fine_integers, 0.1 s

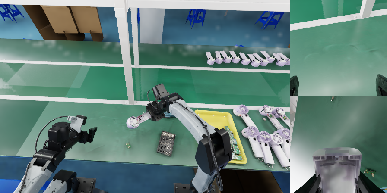R 351 -63 154, 19 43 -88, -77 -49 -41, 40. L 253 265 165, 81 -18 -56, -22 -98 0, 91. Camera -57 -54 832, 63 2 -78, 5 -100 1
35143,-6267,15436,-23600,12048,390,3999,25318,26528,16510,26742,-2908,14096,9145

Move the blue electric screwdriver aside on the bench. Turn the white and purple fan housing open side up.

35176,-7147,13225,-24371,15126,445,936,24791,26092,15874,26721,-3450,13806,9234
